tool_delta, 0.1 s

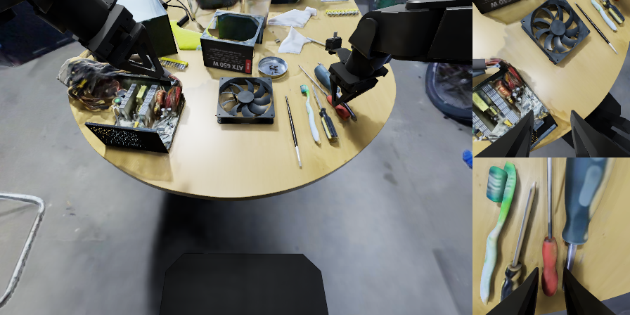R 254 376 376, 0 100 0, 93 0 37, 27. L -144 229 303, 45 88 17, 69 -23 -69, 39. Base. Camera 407, 0 87 50, 100 0 0

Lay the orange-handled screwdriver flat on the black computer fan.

R500500505500500500499 L500500500500500500501 B500500500
